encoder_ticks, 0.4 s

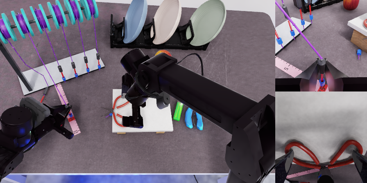R joints 34 110 86 -53 -15 126, 307 -33 85, 0 34 -94, -100 -2 0, 91. L joints -23 78 18 34 9 5, 310 143 81, 75 -51 -43, -56 -83 0, 11. Camera 8 -19 712, 50 -8 -86, -3 -100 8
2440,3304,3023,1447,1872,3482,91,1787,2932,2250,2434,2150,2102,11

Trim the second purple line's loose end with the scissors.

2440,3304,3023,1447,1872,3482,92,1786,2956,2242,2461,2160,2102,0
